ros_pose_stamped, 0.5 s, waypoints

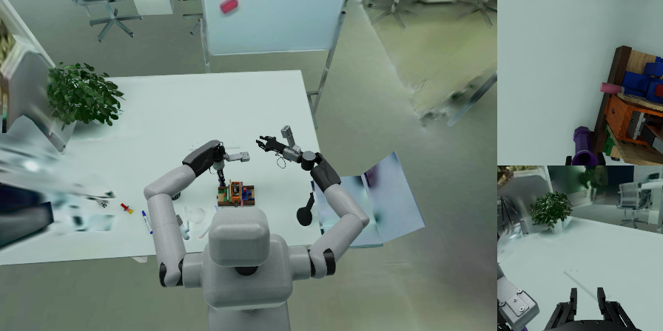R 623 -104 262, 60 79 -15, 77 -61 -16, 26. L 517 102 78, -1 0 -100, -97 -23 1, 35. Camera -170 4 1345, 51 -3 -86, -6 -100 0
right_pose: {position: {x: 0.6228, y: -0.1041, z: 0.2616}, orientation: {x: -0.703, y: -0.281, z: -0.560, w: 0.337}}
right_gripper: {position: 0.0263}
left_pose: {position: {x: 0.5172, y: 0.1022, z: 0.0778}, orientation: {x: 0.785, y: -0.619, z: -0.003, w: 0.003}}
left_gripper: {position: 0.0351}

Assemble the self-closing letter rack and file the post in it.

right_pose: {position: {x: 0.6228, y: -0.1043, z: 0.2614}, orientation: {x: -0.703, y: -0.282, z: -0.560, w: 0.337}}
right_gripper: {position: 0.0270}
left_pose: {position: {x: 0.5178, y: 0.1006, z: 0.0775}, orientation: {x: 0.786, y: -0.618, z: 0.000, w: 0.007}}
left_gripper: {position: 0.0000}
